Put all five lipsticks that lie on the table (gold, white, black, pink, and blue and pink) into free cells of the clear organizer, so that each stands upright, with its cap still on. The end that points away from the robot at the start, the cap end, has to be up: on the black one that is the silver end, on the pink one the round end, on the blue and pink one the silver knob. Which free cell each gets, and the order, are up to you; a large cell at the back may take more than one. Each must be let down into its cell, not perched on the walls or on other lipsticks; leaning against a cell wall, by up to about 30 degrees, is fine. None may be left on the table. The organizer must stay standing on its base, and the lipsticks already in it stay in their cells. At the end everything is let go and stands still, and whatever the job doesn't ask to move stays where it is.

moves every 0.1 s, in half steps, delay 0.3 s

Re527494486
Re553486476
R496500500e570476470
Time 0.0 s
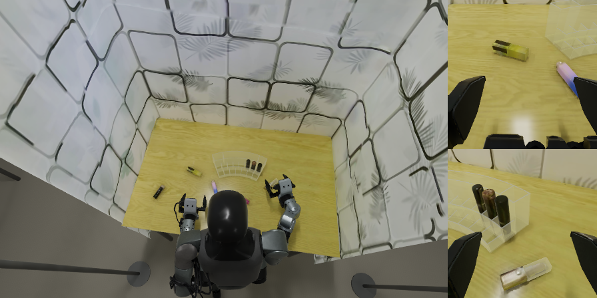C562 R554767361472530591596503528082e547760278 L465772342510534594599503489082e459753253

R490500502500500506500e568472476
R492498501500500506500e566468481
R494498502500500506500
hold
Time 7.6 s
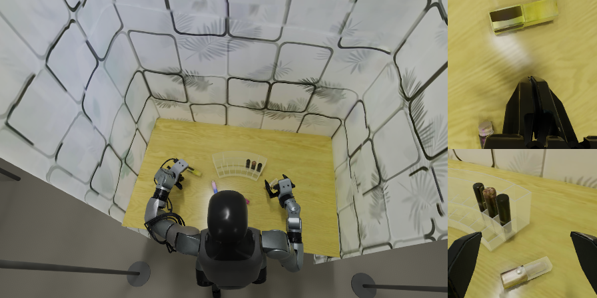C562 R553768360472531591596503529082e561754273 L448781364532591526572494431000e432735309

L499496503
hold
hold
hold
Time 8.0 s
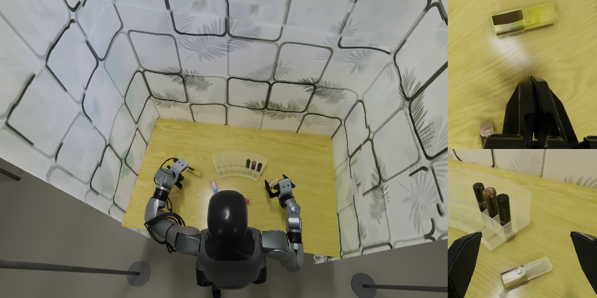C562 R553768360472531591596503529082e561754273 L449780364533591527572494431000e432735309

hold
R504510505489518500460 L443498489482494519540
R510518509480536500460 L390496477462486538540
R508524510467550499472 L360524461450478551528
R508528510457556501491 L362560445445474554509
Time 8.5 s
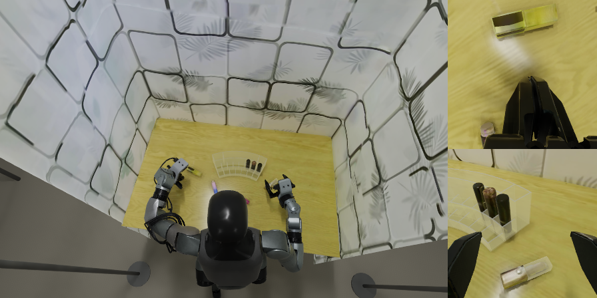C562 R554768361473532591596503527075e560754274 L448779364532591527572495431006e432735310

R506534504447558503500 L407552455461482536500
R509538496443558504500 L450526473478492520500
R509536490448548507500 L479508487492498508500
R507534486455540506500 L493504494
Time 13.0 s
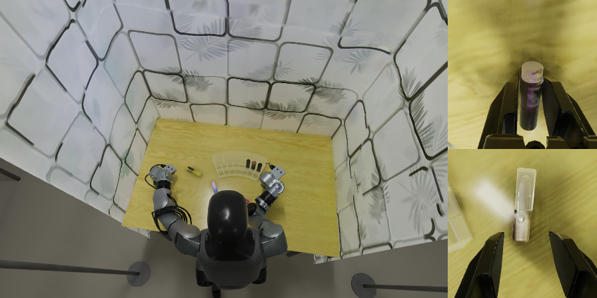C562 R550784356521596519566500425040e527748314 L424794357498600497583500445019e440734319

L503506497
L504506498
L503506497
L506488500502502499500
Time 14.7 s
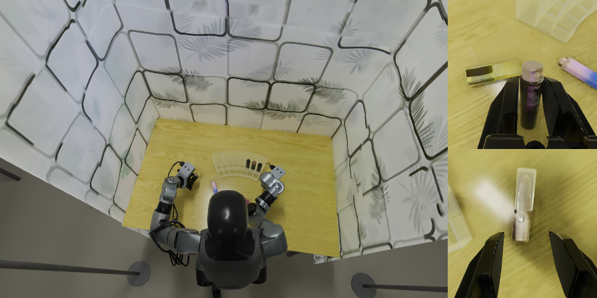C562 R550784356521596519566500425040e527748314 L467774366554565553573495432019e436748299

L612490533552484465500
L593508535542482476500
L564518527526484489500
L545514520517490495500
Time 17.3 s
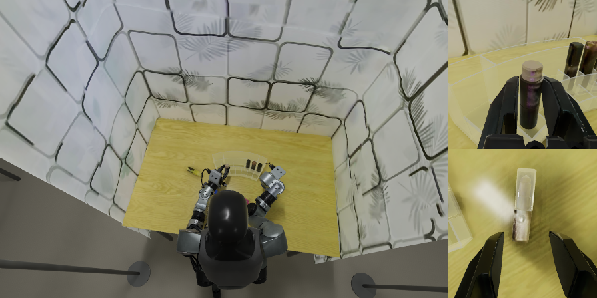C562 R550784356521596519566500425040e527748314 L502775378558505581581501442019e464763296

L498516501
L497518499
L497518499
L498512501
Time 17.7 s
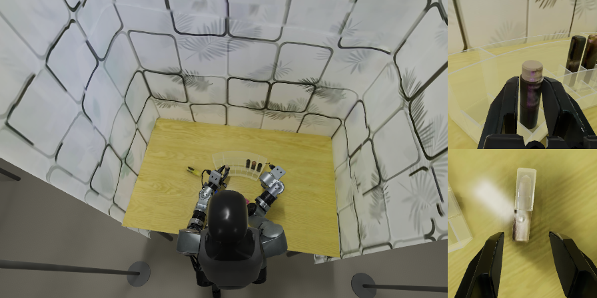C562 R550784356521596519566500425040e527748314 L502778378558504581581501442019e465763297

L498506501
hold
hold
hold
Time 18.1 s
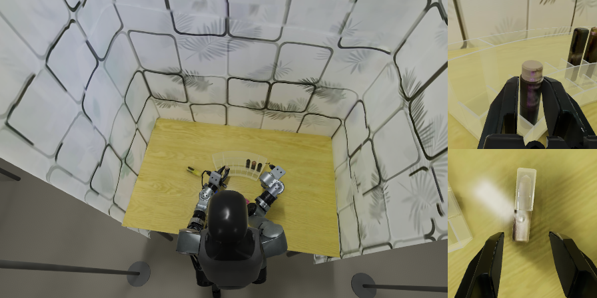C562 R550784356521596519566500425040e527748314 L502780378558504581582501442019e465762298

R495522504487510490494 L498502501500500500514
R490542507477520481494 L498502501500500500506
R496552502480516483500
R505548496491508489500
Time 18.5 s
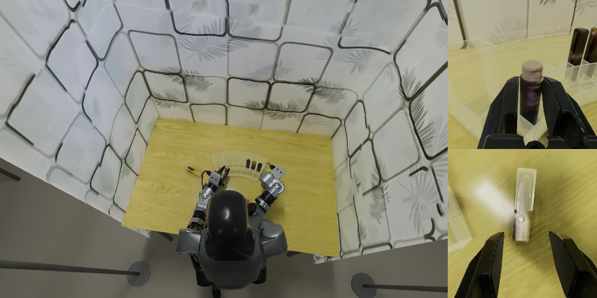C562 R550784356521596518566500425039e527748314 L501780378558504581582501442021e465762298

R508528494498504494500e498502496
R506512498e494498500
R507502497498502496494
R509502496498502496494
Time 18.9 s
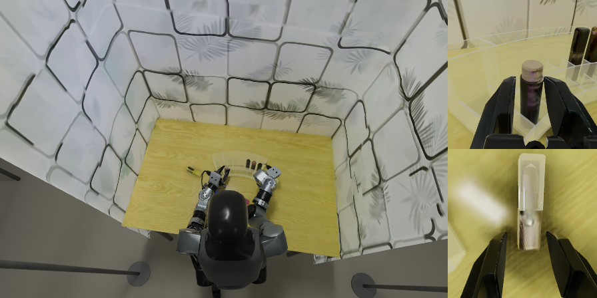C562 R548792356528596508560489421035e528749313 L501780378558504581582501442025e465762298

R507500497499500498488
R506502498499500498488
R504500498500500500488
R504502498499502498488
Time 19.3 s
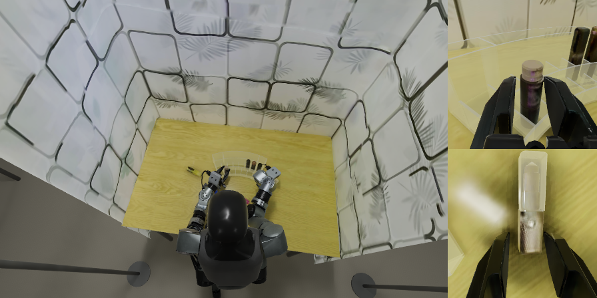C562 R548793356529595508560488421028e527749313 L501780378558504581582501442025e465762298

R504502498499502498494
R504502498499500498494
R499502498498500501494
R499502498498500501504
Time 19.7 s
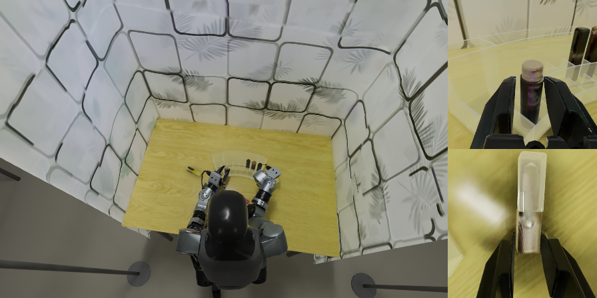C562 R549793356530595508560488421021e527749313 L501780378558504581582501442025e465762298

hold
hold
hold
R500480504502496499500 L492494486
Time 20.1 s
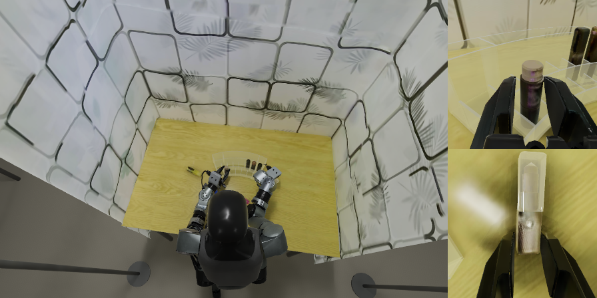C562 R549793356530595508559488421021e527748313 L501780378558504581582501442025e465762298

R502460510503494497500 L483488475
R510428535517478484500 L476468464500510500500
R513406557531462476500 L472452464500520500500
R510396570544450466500 L469420463497536503521
R501394575552446465500 L469396463493548505521
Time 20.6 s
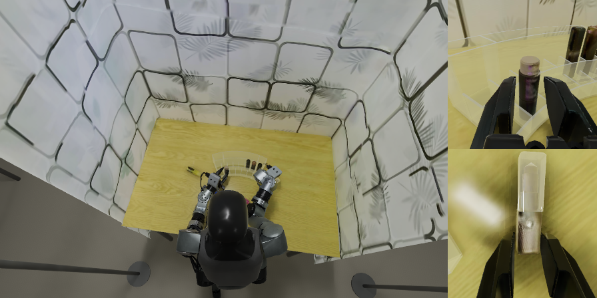C562 R550788358532594510562487423020e527748314 L499779374559505581581501441025e461763294

R482404571560446468500 L477376466487552510512
R467410566564446471500 L489370468481552512500
R443422556568446476500 L499376477480546515500
R428426550571446479500 L504388483480542515500
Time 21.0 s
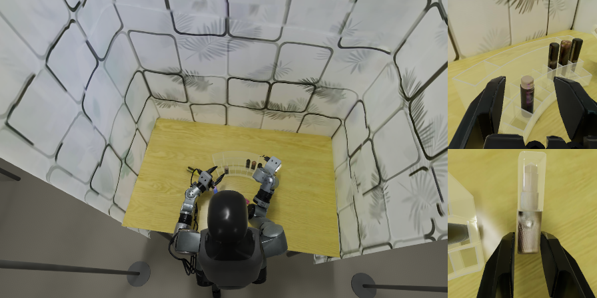C562 R553774367543581539577490438020e530749313 L494765369574509566566504425045e451760294

R409438536571446483500 L514420492482530514500
R401442527574448486500 L519448499484520513500
R389450514573448493500 L513484499486508508500
R382450504573448498500 L501498502491502504500
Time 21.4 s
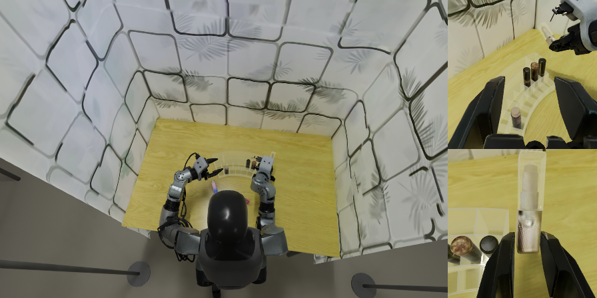C562 R547764375536553577592494461020e540755304 L494742367588522541541504409045e441749307

R378456493570446501500 L492504501
R377460482567444504500 L493500503
R381464476561444507500 L493496503
R388468471556446509500 L493496503
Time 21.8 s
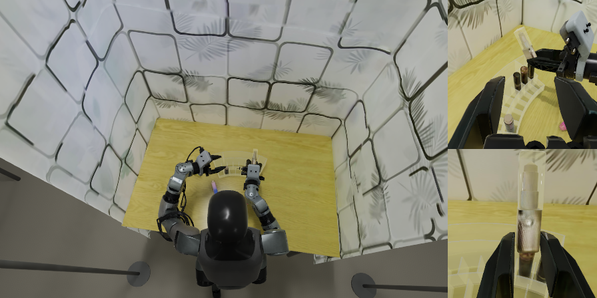C562 R525759377505513599600499495020e548758294 L497738366590529533534500406045e441744313

R411474475544456507500 L493496505
R430474478534464509500 L495496504
R464480487520480507500 L497498503
R487484495510492504500
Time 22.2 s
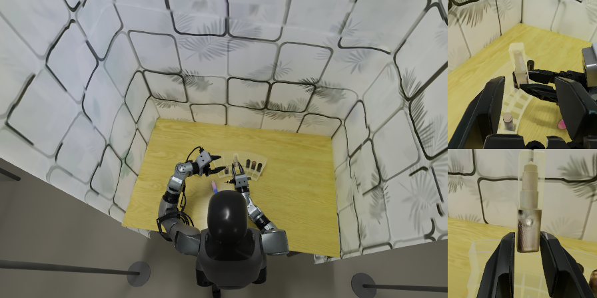C562 R507756373476485596597500525020e547759293 L497738366590529533535500406045e441743313

R500486500506500504500
R503486501506502504500
R503486503505502502500
R503484503
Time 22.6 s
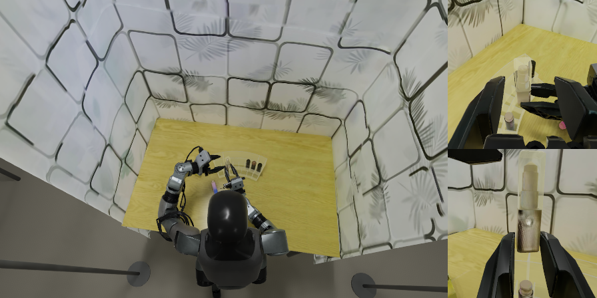C562 R500755371464475590593499537020e545759295 L496738366590529534535500406045e441743314

R503486503
R503492503
R503496501
hold
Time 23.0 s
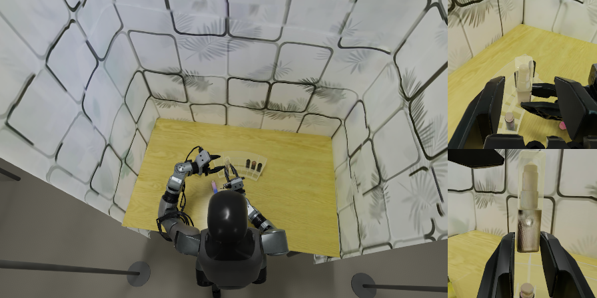C562 R500754371464474590593499537020e545759295 L496738366590529534535500406045e441743314

hold
hold
hold
L516508513500500500494
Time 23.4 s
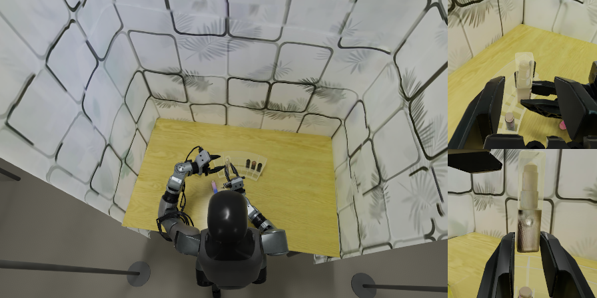C562 R500753371465473590593499536020e545759295 L496738366590529534535500406045e441743314

L531516526500500500494
L540522527500500500491
L537522521498498501494
L524514510
L512508503
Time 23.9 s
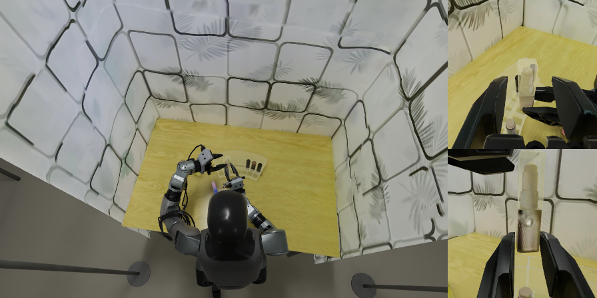C562 R500753371465473590593499536020e545759295 L499739369590528533535500406039e443743315

L504506500501500502494
L504504498501502502494
L504502498500502500488
L504502498498502501488
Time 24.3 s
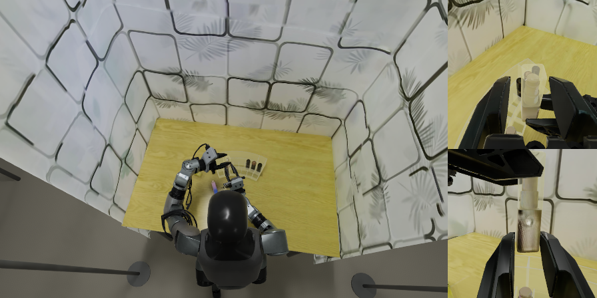C562 R500753371465473590593499536020e545759295 L503741371590528534536499407034e446744317

L504500498500500500488
L502500499500500500489
L502500499500500500490
L500500500500500500494
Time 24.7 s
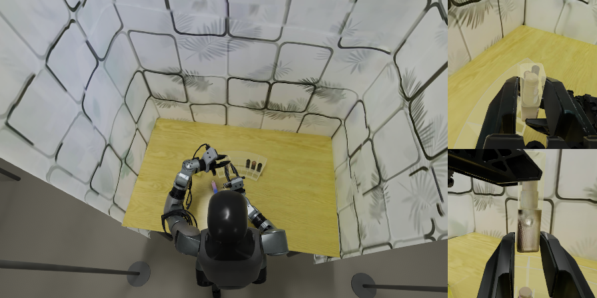C562 R500753371465473590593499536020e545759295 L503741371590528534535499406020e446744317

L502502499500500500494
L502500499500500500494
L500500500500500500504
hold
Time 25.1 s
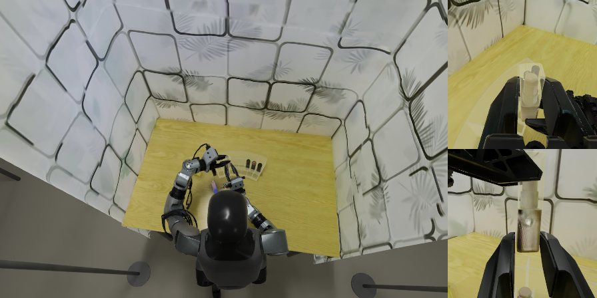C562 R500753371465473590593499536020e545759295 L503741371590528534535499406019e446744317

hold
R500500500500500500515
R500500500501500502515
R500500500500500500510
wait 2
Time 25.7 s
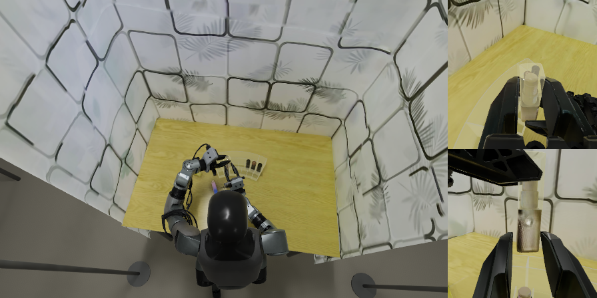C562 R500753371465473590593499536028e545759295 L503741371590528534536499407019e446744317

hold
hold
R507510482
R514518461
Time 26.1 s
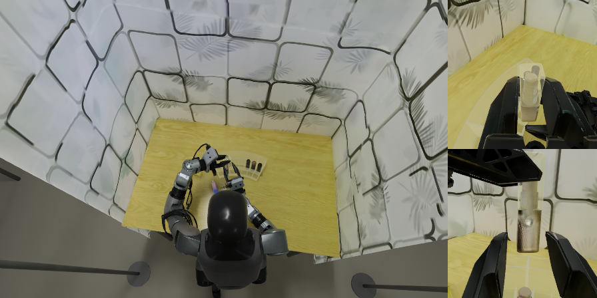C562 R500753371465473590593499536034e545759294 L503741371590528534536499407019e446744317

R527508441 L492488501
R534492431 L482474503499502503500
R523484451503498503500 L455508502497506508500
R506484478504498505500 L433550500495508513500
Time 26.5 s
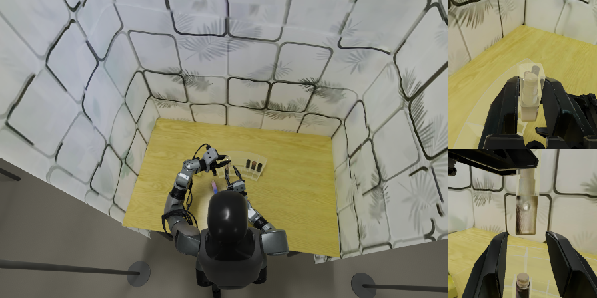C562 R503757366465475590593499536034e548759290 L503741371590529534536499407019e445744317

R498490494 L444598500496510510500
L468618501498510505500
L498614505503508497500
L513602510507506491500
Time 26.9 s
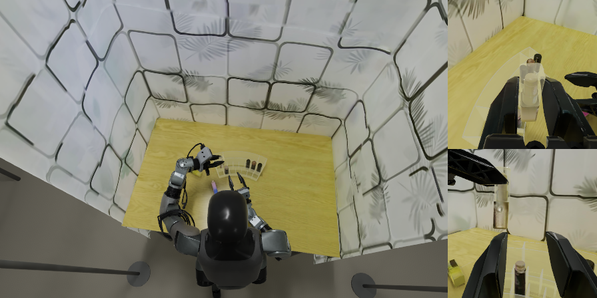C562 R506755360465473590593499536034e551759284 L495745371589534531533499406019e443743316

L515572511507502491500
L509552507506500493500
L503526503
L504512498
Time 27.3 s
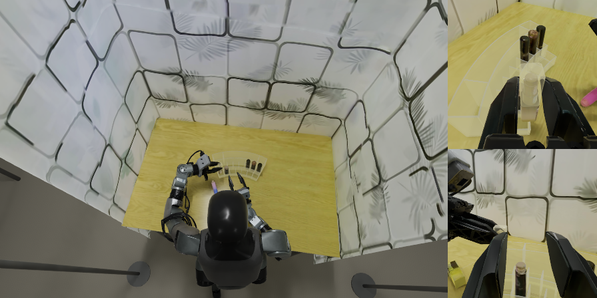C562 R506755360465472590593499536034e551759284 L495764372591531527529499404019e446748313

L501504497
L504500498
L504502498
L503502497
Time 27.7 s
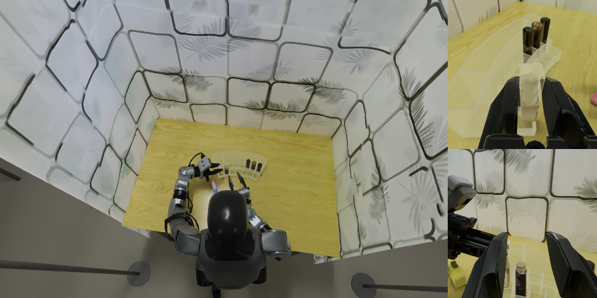C562 R506755360465472590593500536034e551759284 L495769373592528528529500404019e449750313

L504498498
hold
hold
hold
